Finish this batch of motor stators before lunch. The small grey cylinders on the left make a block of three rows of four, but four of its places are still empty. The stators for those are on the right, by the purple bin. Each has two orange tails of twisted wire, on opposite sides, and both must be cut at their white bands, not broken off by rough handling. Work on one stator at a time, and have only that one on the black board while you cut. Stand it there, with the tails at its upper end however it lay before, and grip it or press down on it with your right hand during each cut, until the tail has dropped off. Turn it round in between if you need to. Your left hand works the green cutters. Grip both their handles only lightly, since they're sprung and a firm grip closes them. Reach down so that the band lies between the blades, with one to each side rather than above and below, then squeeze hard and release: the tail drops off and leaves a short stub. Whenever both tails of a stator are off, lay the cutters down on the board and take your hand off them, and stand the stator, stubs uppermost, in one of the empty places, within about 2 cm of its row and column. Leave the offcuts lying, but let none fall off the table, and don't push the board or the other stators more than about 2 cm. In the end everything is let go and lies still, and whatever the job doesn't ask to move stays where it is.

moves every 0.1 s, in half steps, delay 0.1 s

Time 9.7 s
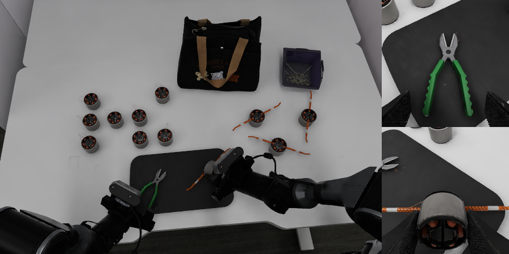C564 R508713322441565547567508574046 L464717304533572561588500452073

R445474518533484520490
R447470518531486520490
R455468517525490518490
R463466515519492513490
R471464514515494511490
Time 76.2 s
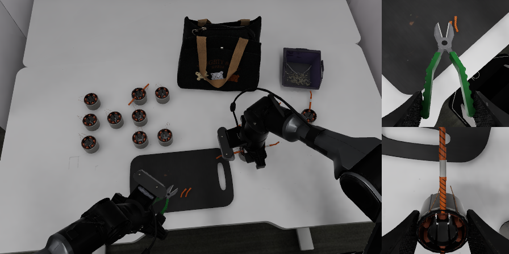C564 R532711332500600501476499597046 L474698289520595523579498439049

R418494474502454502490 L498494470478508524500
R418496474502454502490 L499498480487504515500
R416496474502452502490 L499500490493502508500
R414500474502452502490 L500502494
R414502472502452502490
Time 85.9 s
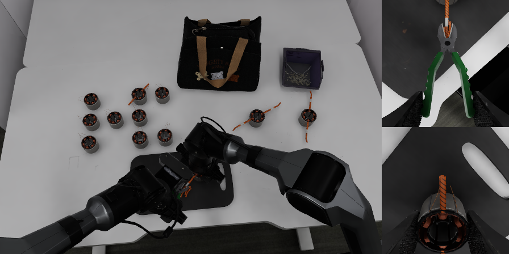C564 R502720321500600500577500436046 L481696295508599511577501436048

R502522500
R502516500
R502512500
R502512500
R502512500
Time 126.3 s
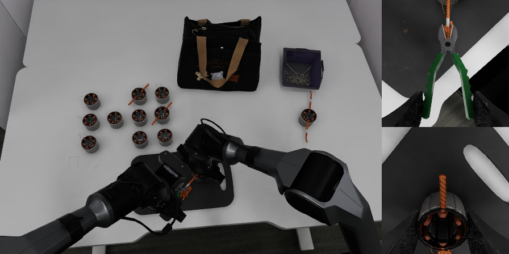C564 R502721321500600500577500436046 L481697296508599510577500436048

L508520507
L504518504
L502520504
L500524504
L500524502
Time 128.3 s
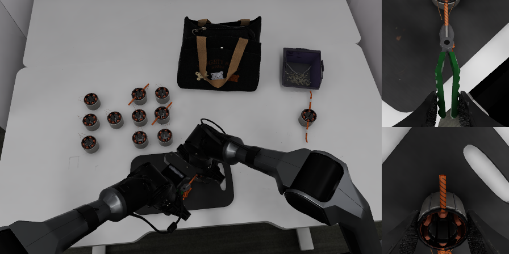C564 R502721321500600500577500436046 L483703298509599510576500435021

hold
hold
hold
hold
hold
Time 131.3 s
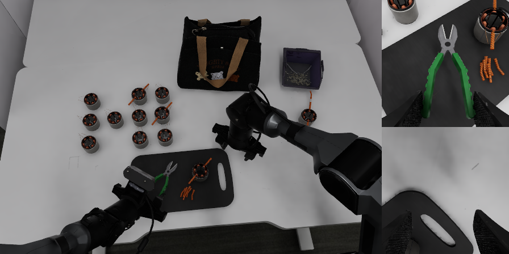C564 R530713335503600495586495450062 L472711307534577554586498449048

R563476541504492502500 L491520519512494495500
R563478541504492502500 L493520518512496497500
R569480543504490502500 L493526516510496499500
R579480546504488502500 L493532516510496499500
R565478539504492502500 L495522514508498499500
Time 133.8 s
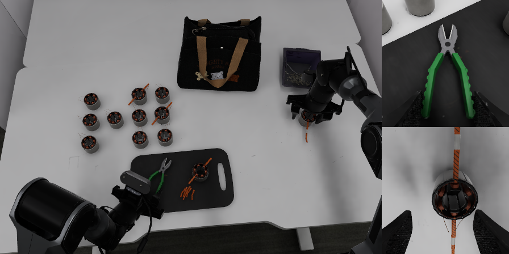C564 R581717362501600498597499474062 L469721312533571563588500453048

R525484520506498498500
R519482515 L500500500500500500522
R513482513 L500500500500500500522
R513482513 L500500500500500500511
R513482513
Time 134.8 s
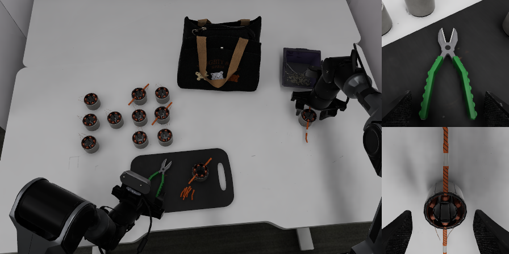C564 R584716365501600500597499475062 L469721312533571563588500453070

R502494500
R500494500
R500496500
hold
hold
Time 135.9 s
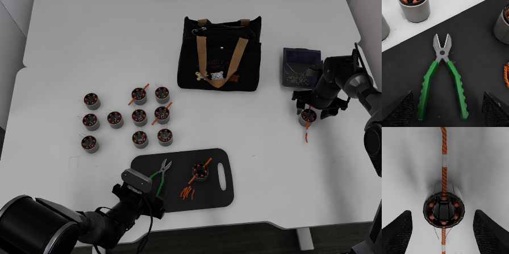C564 R584715365501600501597499475062 L472717312534572560587500451065

L583456522482518505500
L565470515484514505500
L565476517481512509500
L567482517481510513500
L559486514483510511500
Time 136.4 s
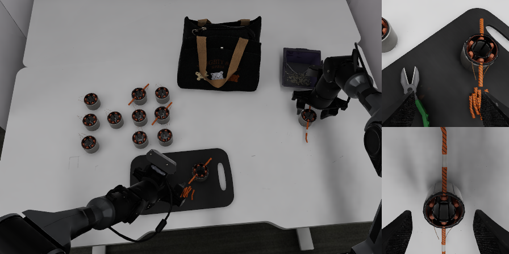C564 R584715365501600501597499475062 L488710317537581546580497440064

L549496510483506513500
L544502507485504515500
L539502509487504515500
L533500508489504511500
L527498508491502509500
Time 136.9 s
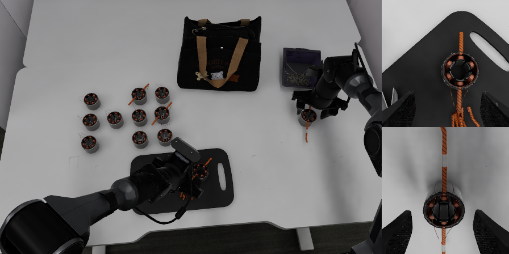C564 R584715365501600501597499475062 L496711319530588536577499436064

L520498503494500506500
L518498503494500504500
L520498503494500504500
L522498504494500506500
L524498504494500506500
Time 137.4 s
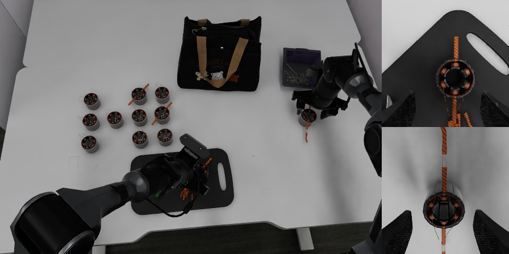C564 R584715365501600501597499475062 L498712320527591532576500435064

L522498504496500504500
L516496501
L512494501
L508494501
L508492503
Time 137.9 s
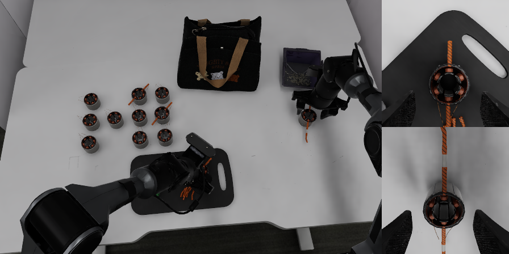C564 R584715365501600501597499475062 L500713320525592530576501435064

L508492503
L508492503
L506494500
L504498500
hold
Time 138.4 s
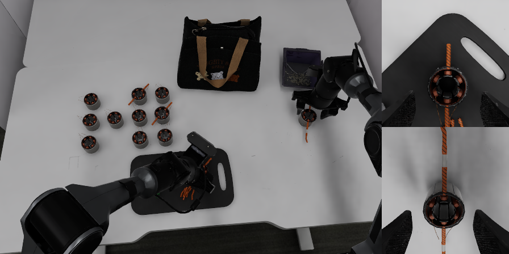C564 R584715365501600501597499475062 L501712320525592530576501435064

hold
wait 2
L504514504
L507524509
L509528511
L509516511
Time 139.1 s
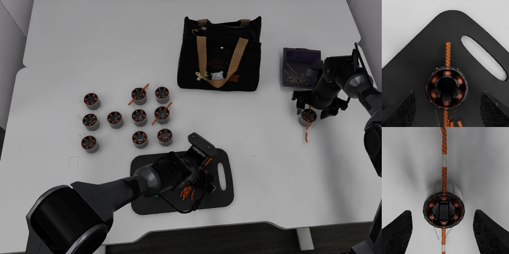C564 R584715365501600501597499475062 L501715320524593528576500435064

L509512513
L509510513
L509512513
L507514513
L507514513502502498500
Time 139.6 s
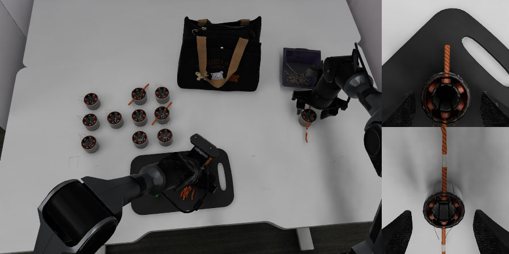C564 R584715365501600501597499475062 L503719321524593528576500435064

L507512513
L505506510
L501502510
L501498508
L501496508
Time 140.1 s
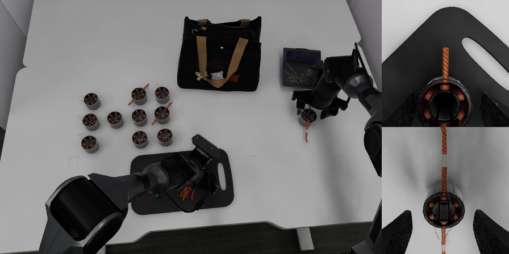C564 R584715365501600501597499475062 L504721322524593528576500435064

L501496508
L501496508
L500498506502500498460
L500498504500500498460
L500500502500500500460
L500500500500500500460
L500500500500498500460
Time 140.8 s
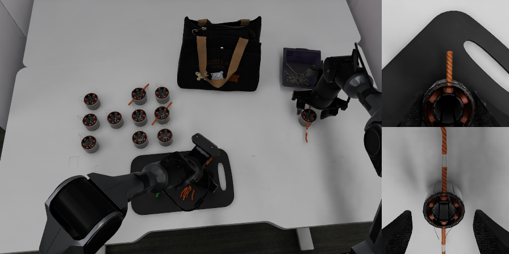C564 R584715365501600501597499475062 L504720323524593529576500435046

L500500500500500500460
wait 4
L500480500
L500462500
L489438511500498502490
L480414523500496500490
L463424539500494502490
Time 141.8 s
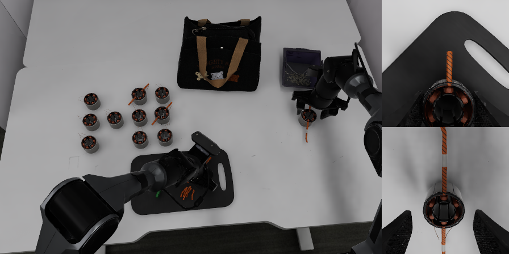C564 R584715365501600501597499475062 L503716323523593528576501435046

L448446550500492502490
L438466554498490504490
L436474555498490504490
L438476558496492504490
L440478558496494504490
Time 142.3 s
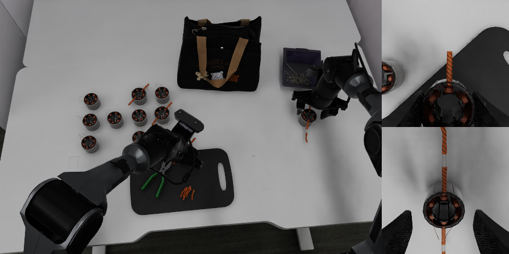C564 R584715365501600501597499475062 L491708334518594528580503440046

L459486537
L459490535496496502490
L455492541496496502490
L446490550496496502490
L459490537
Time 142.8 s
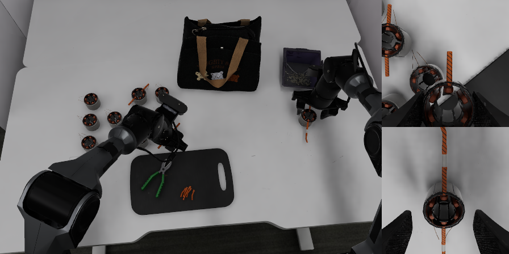C564 R584715365501600501597499475062 L480707345515595527582503443046

L459490537496498498490
L455490541496498498490
L446490550
L459492537
L459492537496500498490
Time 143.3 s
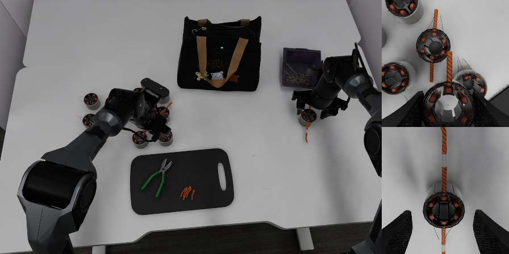C564 R584715365501600501597499475062 L469706355514596526584502445046

L457492543
L448492550
L461492535
L459494535500502496490
L457494541500504494490
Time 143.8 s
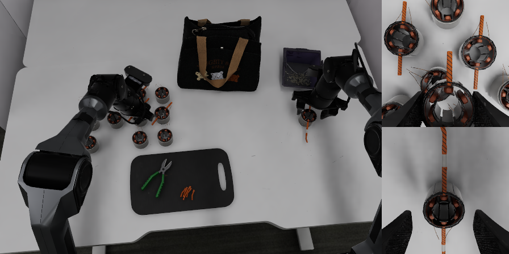C564 R584715365501600501597499475062 L458707365514596524584501446046

L450494552500504494490
L461492537
L461492537502504494490
L457494543502506494490
L452494553504510494490
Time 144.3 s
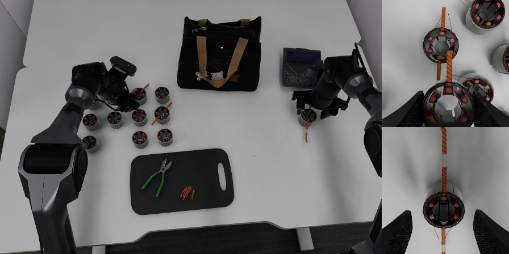C564 R584715365501600501597499475062 L448708375517595525583500444046

L463492535502506494490
L463502533504508494490
L465512536506508494490
L476512532506508494490
L489520517502504496490
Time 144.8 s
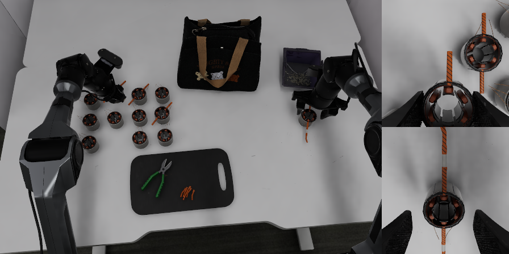C564 R584715365501600501597499475062 L438713383520594527581500441046

L500524506
L508524503
L510520505
L510516503
L510514501
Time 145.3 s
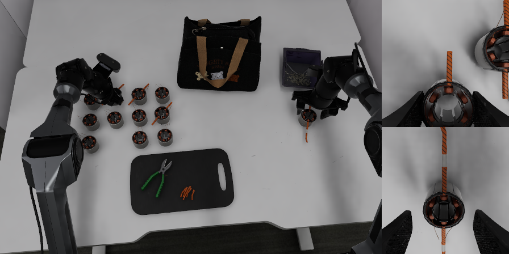C564 R584715365501600501597499475062 L437719384520594527580499440046

L510510501
L510510501
L510508501
L510510499
L510506499
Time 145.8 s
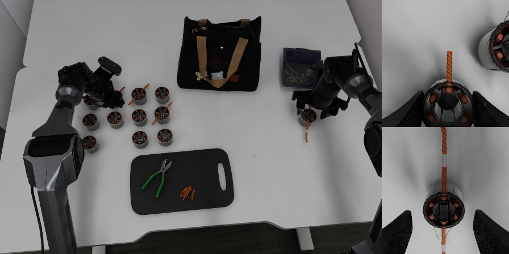C564 R584715365501600501597499475062 L437722384521594527580500440046

L510504499
L510504499
L508504499
L508504501
L508506499
L508504499
L508504501
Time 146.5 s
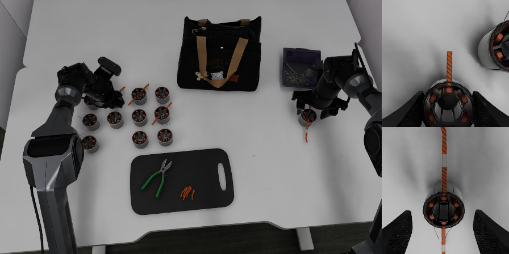C564 R584715365501600501597499475062 L437722384521594528580499440046

L506504500
L506504500
L506504500500502498514
L506504500500502498512
L506504498500502498510
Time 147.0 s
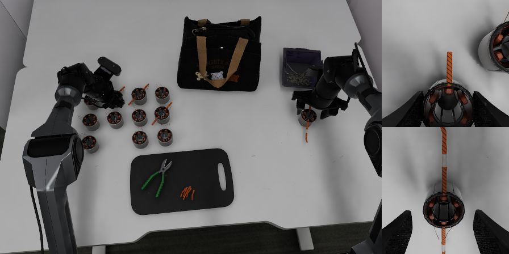C564 R584715365501600501597499475062 L437722385522593529580500440056

L504502494
L502500494
L500498496
L498478494
L498460494
L499434486500498500500
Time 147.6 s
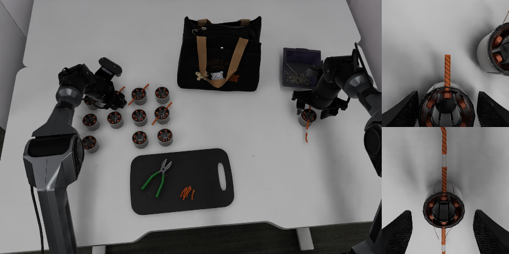C564 R584715365501600501597499475062 L438722384522593528580499440057

L497410482502496502500
L507424460504488504515
L519454435504482506515
L518482447502486506508
L520492451508486507500
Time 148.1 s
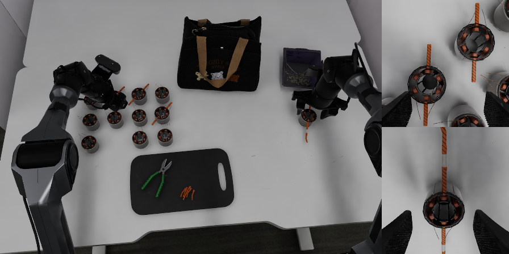C564 R584715365501600501597499475062 L442711375520594529583499445072

L520492445512484507500
L518492445514484507500
L522492443518486505500
L524492442520488503500
L525492438520488503500
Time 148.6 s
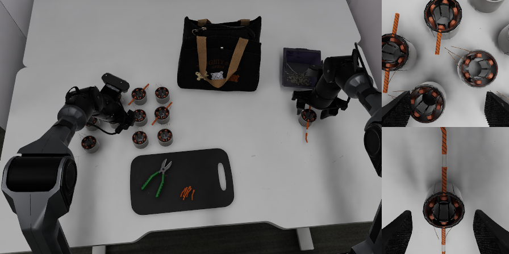C564 R584715365501600501597499475062 L446712363514593535588504452072

L527494438522490502500
L529496436524492500500
L529496434524494500500
L519492459518496499500
L521492461518498497500
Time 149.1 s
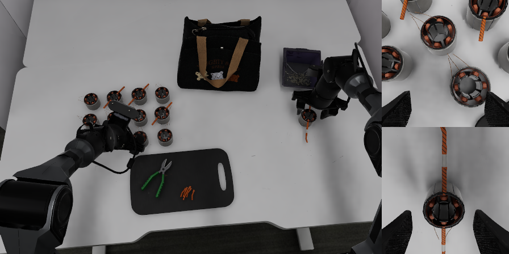C564 R584715365501600501597499475062 L453713345511588546591510459072

L526496452520500495500
L531500436523500492500
L521498457517498493500
L525496460517500489500
L530498452517504487500
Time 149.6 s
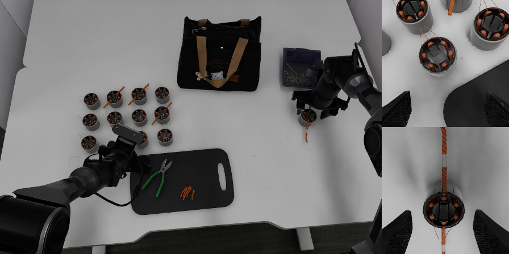C564 R584715365501600501597499475062 L457715335513583554591511460072

L537502437519506485500
L527498458515504489500
L527498460513506489500
L527498460511504487500
L527500456509504485500
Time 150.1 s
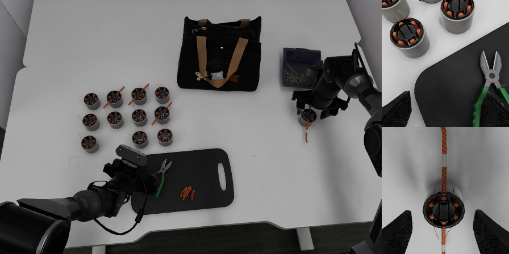C564 R584715365501600501597499475062 L462717323520578559590508458072

L525500460509506487500
L522498470509506489500
L520498475507506490500
L518500479505504492500
L515502483502504494500
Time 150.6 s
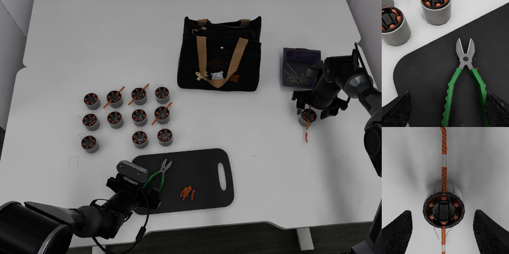C564 R584715365501600501597499475062 L466717316527574562590504456072

L513504483500504494500
L509504485500504494500
L509504483500504494500
L511504483500504494500
L511502489
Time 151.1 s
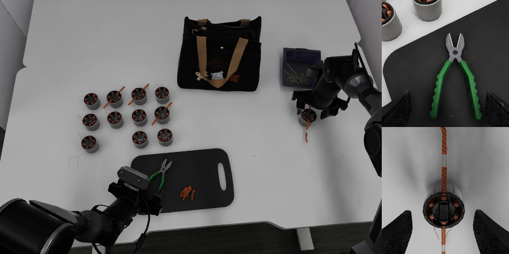C564 R584715365501600501597499475062 L468718312530573562589501455072

L508502495
L506502498
L504502498
L504500498
L504500498
